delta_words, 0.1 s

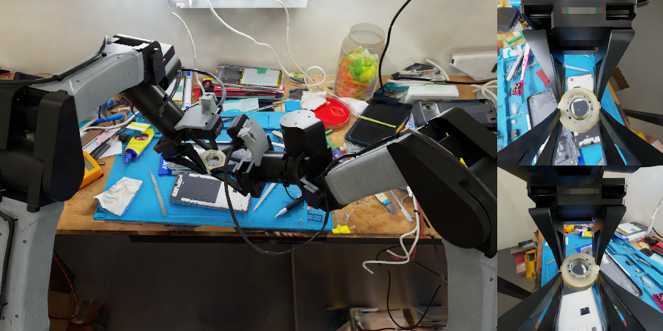R -54 611 494, -88 32 34, 36 1 93, 48. L -82 609 505, 60 76 -24, -36 -1 -93, 50. Camera 703, 0 78 62, 100 1 0

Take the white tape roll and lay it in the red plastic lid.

R close 12 L tipaway 0 close 8
